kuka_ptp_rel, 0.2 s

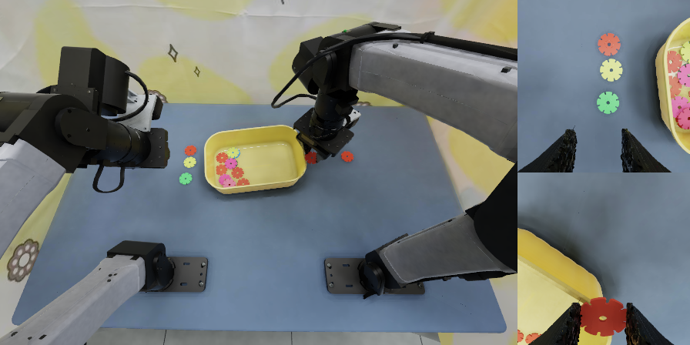R joints 25 93 71 -69 0 68, 251 -111 94, -3 0 -100, -70 -72 2, 31. L joints -4 56 51 -61 -2 -4, 220 221 146, 41 1 -91, 0 -100 -1, 32. Camera -13 7 538, 44 2 -90, 1 -100 -2

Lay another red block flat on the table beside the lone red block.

R: PTP_REL {A1 -10.27, A2 -2.04, A3 -3.02, A4 0.86, A5 -0.13, A6 -16.61}
R: GRIP(28.1)
L: GRIP(32.4)
